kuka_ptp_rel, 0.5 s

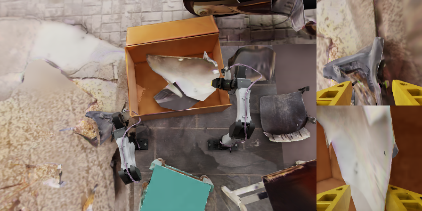R joints -5 100 92 -68 -41 4, 375 -236 210, 25 64 -73, 2 -76 -66, 36. L joints 18 39 24 -42 -9 49, 177 396 76, 46 31 -83, -36 -79 -49, 44. Camera 13 11 1443, 18 8 -98, 1 -100 -8

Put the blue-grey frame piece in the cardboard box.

R: PTP_REL {A1 -3.29, A2 4.32, A3 26.31, A4 -16.99, A5 3.53, A6 0.72}
R: GRIP(36.1)
L: GRIP(44.0)
